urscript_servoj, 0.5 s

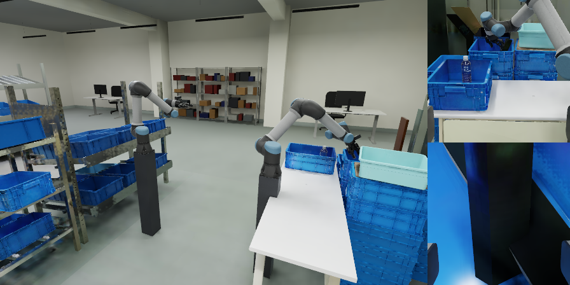R joints -231 -46 82 -144 -118 65, 499 -1193 215, -20 -51 -84, -87 49 -9, 79. L joints -209 -86 128 -209 -147 10, 381 304 549, 6 -99 -11, -100 -6 -1, 85. Camera -1595 -878 863, 87 41 -29, 42 -91 0
servoj([-4.0332, -0.8045, 1.4349, -2.5175, -2.0617, 1.1349]) # right
rq_move(17) # right
servoj([-3.6511, -1.4996, 2.2254, -3.6540, -2.5571, 0.1812]) # left
rq_move(0) # left

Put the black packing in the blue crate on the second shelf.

servoj([-4.0987, -0.6347, 1.3718, -2.6606, -2.0353, 1.0611]) # right
rq_move(16) # right
